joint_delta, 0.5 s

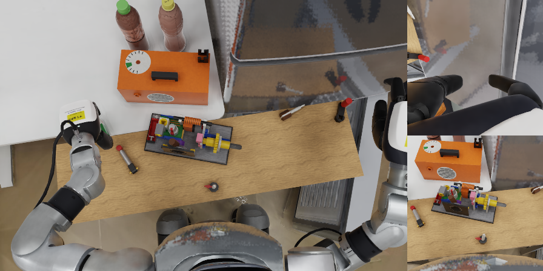R joints 9 -23 -60 -20 -55 -37 16, 318 -363 281, 80 -5 -60, 60 1 80, 37, tips -19 96 190, -19 147 197, -18 100 111, -38 101 108, -57 106 101. L joints -24 72 -55 -10 2 48 -1, 339 295 43, 11 -16 -98, 92 39 4, 69, tips 10 82 196, 11 166 200, 12 102 112, 31 108 109, 49 113 101. Camera 117 22 891, 21 -1 -98, -5 -100 0

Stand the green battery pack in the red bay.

R500500500500500500500503t500501500i500500500m500500500r500500500l500500500 L503504498507500499501508t500500500i500500500m500500500r500500500
